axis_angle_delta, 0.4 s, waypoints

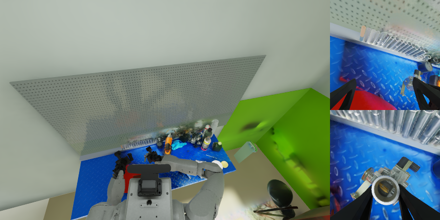R 519 69 99, 54 43 -72, 61 -79 -2, 39. L 452 258 211, 80 2 -60, 32 -86 40, 89. Camera -51 -47 1318, 70 -2 -72, -1 -100 2

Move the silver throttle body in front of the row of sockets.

right position: 2.3 5.4 0.4; rotation: 0.04 -0.05 1.00 6.5; gripper: 0.0
left position: 0.0 0.0 -0.3
